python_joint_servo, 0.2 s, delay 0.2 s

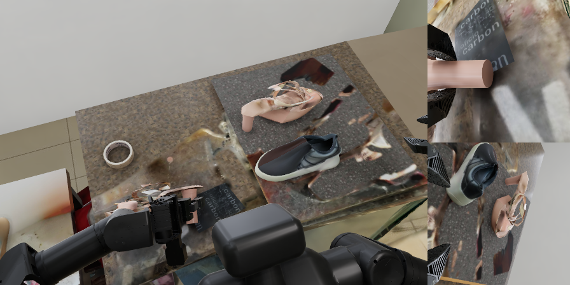R joints 50 -55 -100 -116 -35 61 85, 283 -542 241, 70 40 -59, 51 -86 2, 79. L joints -74 66 -77 -145 -44 -19 -64, 355 63 26, 46 -37 -81, 30 92 -25, 40. Camera -81 129 1017, 52 -16 -84, -30 -95 0
right.servo_j([0.874, -0.961, -1.743, -2.028, -0.616, 1.056, 1.480])
right.gripper.move(0.079)
left.servo_j([-1.285, 1.154, -1.349, -2.527, -0.761, -0.333, -1.123])
left.gripper.move(0.040)

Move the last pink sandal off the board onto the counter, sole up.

right.servo_j([0.890, -1.158, -1.609, -2.052, -0.646, 0.966, 1.377])
right.gripper.move(0.077)
left.servo_j([-1.259, 1.152, -1.313, -2.534, -0.751, -0.332, -1.145])
left.gripper.move(0.000)
